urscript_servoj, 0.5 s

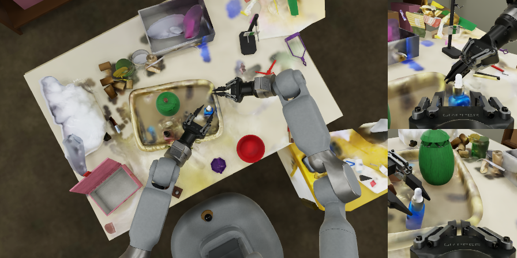R joints -30 57 5 42 6 3 -67, 623 -277 47, 40 70 -59, 87 -49 1, 8. L joints 34 -80 27 -62 -33 13 16, 573 -222 70, 44 -81 -39, -85 -51 10, 44. Camera 469 -108 1263, 5 -3 -100, -47 -88 0
servoj([-0.5211, 0.9944, 0.0949, 0.7296, 0.1105, 0.0597, -1.1662]) # right
rq_move(236) # right
servoj([0.5895, -1.3949, 0.4753, -1.0881, -0.5741, 0.2204, 0.2766]) # left
rq_move(145) # left

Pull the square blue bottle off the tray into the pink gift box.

servoj([-0.5334, 0.9881, 0.0890, 0.7313, 0.1008, 0.0469, -1.1548]) # right
rq_move(234) # right
servoj([0.5665, -1.3887, 0.5137, -1.0778, -0.6045, 0.2059, 0.2712]) # left
rq_move(255) # left
